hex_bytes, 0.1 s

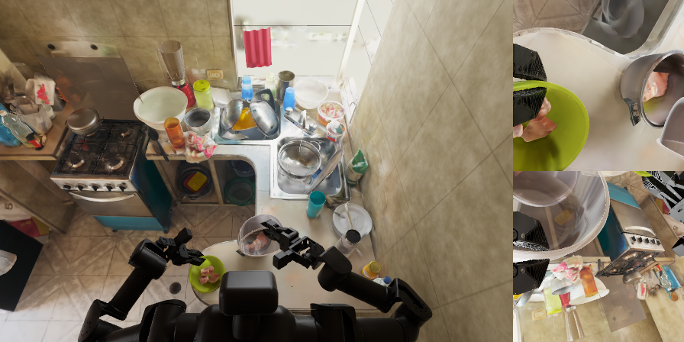R 16 1108 497, -69 37 63, 0 -87 50, 9. L -259 1323 426, 60 80 10, 42 -21 -89, 6. Camera 1411, -1 82 57, 100 1 0

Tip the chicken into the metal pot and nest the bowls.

7CE7DE8078B07C787AFFF800800800800800800FFF
